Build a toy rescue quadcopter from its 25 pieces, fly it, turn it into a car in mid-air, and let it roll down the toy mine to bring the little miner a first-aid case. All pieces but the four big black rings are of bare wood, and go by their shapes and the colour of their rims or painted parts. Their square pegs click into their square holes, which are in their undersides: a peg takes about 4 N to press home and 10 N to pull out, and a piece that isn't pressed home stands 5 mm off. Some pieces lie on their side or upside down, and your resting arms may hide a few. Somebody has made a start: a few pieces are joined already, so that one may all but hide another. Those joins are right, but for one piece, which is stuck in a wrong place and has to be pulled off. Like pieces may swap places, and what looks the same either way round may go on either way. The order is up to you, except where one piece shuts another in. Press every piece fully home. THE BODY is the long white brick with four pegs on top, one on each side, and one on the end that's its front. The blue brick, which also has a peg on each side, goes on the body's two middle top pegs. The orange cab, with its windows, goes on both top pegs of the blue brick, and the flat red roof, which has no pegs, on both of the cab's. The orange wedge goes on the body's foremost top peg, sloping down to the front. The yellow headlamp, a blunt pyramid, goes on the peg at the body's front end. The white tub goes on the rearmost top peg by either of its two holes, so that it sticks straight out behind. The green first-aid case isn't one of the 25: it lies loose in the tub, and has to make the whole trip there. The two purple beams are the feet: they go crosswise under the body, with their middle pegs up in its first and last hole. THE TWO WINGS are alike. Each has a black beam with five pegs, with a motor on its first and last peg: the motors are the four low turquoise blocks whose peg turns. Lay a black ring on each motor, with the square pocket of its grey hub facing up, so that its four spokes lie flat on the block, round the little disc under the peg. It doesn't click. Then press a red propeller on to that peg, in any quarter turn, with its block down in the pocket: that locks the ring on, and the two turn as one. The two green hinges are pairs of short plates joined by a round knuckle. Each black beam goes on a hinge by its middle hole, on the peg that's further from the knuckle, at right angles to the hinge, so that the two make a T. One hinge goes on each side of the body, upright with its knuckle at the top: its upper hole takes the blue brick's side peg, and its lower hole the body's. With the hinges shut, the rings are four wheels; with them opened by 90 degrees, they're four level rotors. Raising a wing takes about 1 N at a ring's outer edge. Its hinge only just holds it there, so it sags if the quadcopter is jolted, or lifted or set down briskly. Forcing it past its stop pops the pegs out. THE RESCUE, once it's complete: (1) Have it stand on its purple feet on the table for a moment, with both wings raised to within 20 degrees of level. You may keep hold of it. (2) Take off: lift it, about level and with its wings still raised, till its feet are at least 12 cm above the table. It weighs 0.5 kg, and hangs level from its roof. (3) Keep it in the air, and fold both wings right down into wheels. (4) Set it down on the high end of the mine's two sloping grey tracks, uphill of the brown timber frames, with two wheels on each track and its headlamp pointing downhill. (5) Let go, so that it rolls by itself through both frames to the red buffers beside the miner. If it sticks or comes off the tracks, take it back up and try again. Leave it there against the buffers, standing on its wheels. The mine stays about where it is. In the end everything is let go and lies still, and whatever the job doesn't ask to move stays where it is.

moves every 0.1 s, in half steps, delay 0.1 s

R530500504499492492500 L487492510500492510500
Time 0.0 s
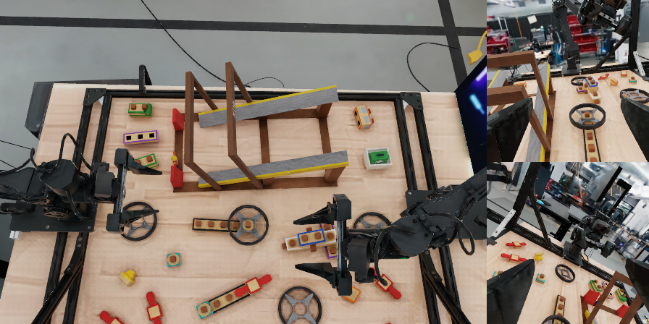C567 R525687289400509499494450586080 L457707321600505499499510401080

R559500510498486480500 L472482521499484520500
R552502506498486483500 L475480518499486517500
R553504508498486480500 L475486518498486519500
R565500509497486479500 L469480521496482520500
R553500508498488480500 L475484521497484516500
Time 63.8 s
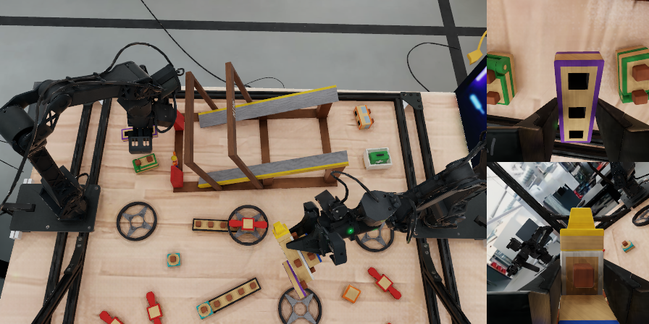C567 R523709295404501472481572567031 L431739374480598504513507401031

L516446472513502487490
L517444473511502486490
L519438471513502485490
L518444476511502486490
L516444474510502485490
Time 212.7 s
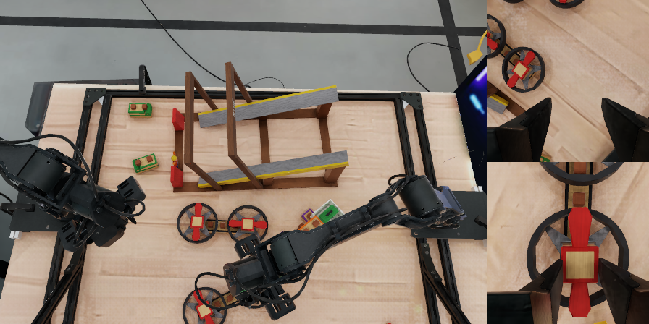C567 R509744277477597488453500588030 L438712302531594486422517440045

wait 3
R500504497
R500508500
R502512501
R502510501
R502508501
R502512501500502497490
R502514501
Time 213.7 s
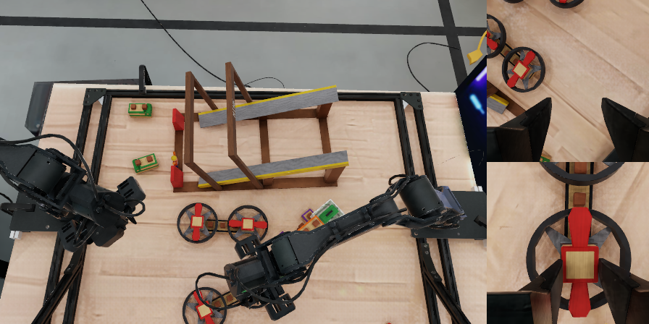C567 R509745277477597488454500589030 L438712302531594486422517440045

R503512500
R500500500500500500490
R500500500
R500506500
R503506500
R502504501
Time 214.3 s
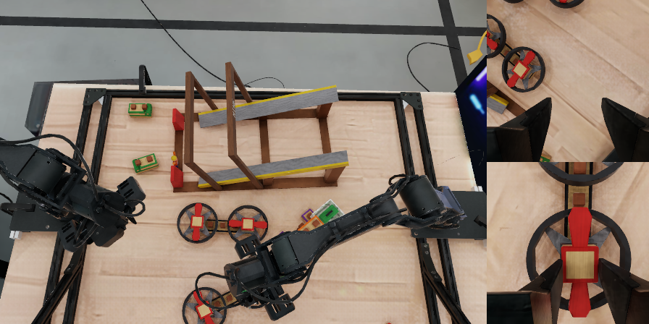C567 R508745277476596488454500589030 L438712302531594486422517440045

R503494503501500496490
R502480507
R502482517
R499486523
R502494523
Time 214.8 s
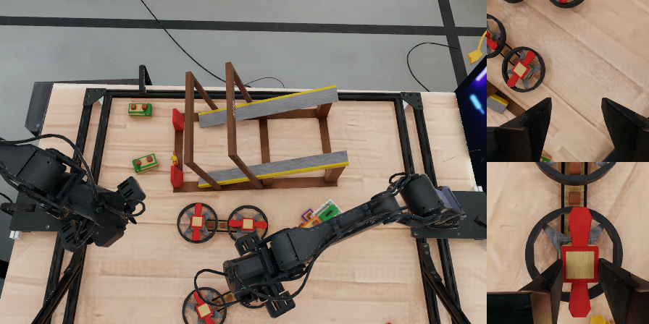C567 R508742279478597489455500589030 L438712302531594486422517440045

R503494518
R503498513
R501496511
R501498511501500498490
R502498510
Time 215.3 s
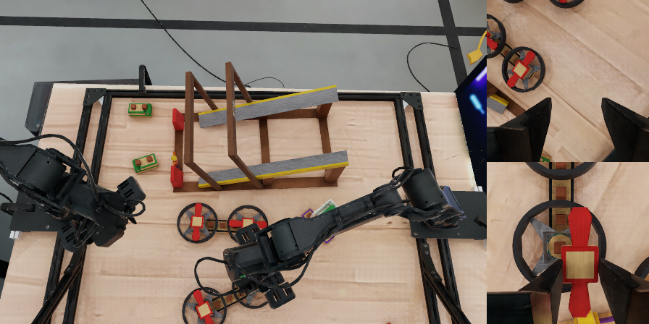C567 R509740283478597489455500589030 L438712302531594486422517440045

R500496510
R499496507
hold
hold
hold
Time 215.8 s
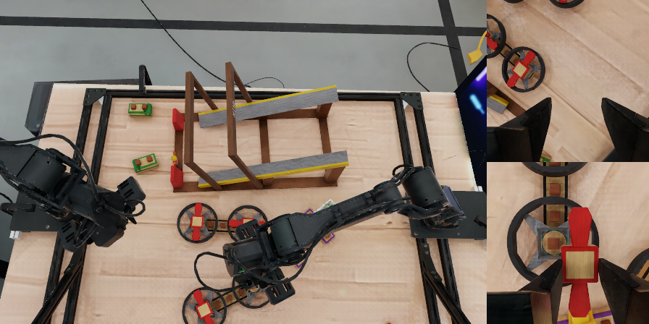C567 R509740284478597489455500589030 L438712302531594486422517440045

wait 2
R499508489
R499510479
R499514476
R499508489
R499506489
R499506489500498500490
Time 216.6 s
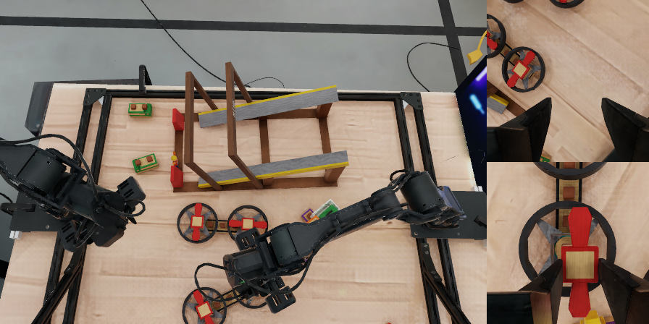C567 R509742280479597488454500589030 L438712302531594486422517440045

R497506487
R499504489
R499504492
R499504492
R498506493
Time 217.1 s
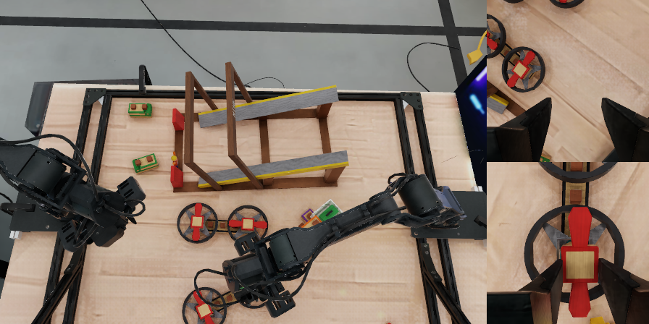C567 R509743278479597488453501588030 L438712302531594486422517440045

R498504493
hold
hold
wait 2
R500504503
R500506500
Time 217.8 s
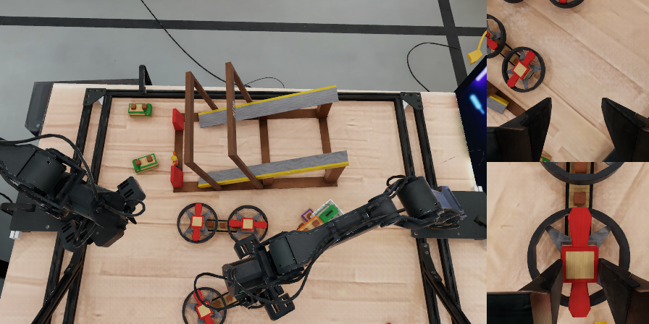C567 R509744277479597488453500588031 L438712302531594486422517440045

R502512501502500501490
R500510500
R502512501
R503510500
R503510503
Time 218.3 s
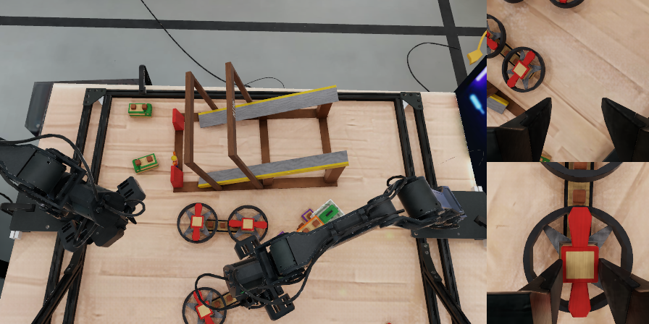C567 R509746277477597489453499588031 L438712302531594486422517440045

R502506504
hold
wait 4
R502508501
R503512500
R504516501
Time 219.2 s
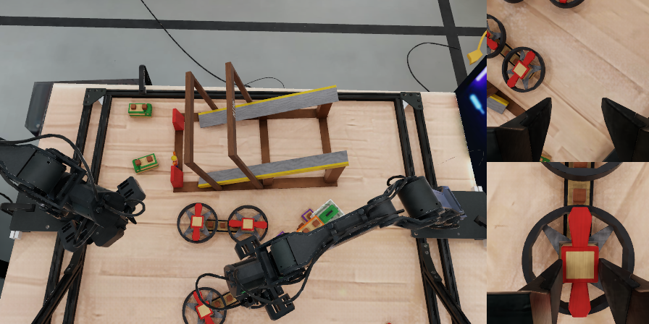C567 R509747277477597489453499588031 L438712302531594486422517440045

R504516501
R506514502
R504510501
R498498499
R494484498
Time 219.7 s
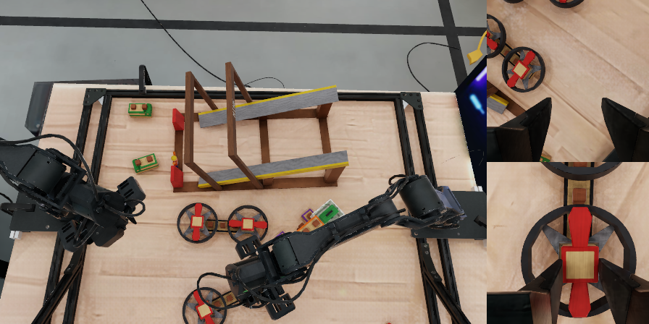C567 R509747277476596488453499588031 L438712302531594486422517440045

R494486498
R496492499
R497498497
R498496499
R498496499
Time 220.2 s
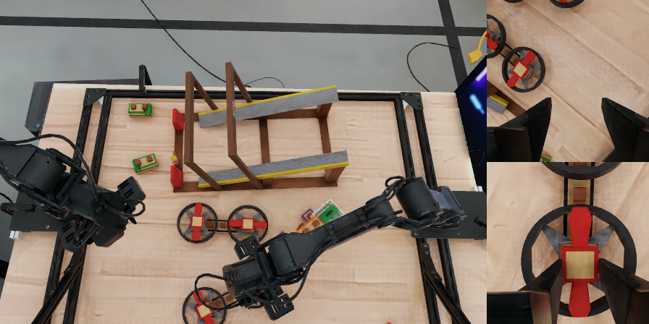C567 R509747277478597489453500588031 L438712302531594486422517440045

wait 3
R500498497500500500517
R498498499500500500517
R504482501500500500513
R510468503
R534462497497508497500
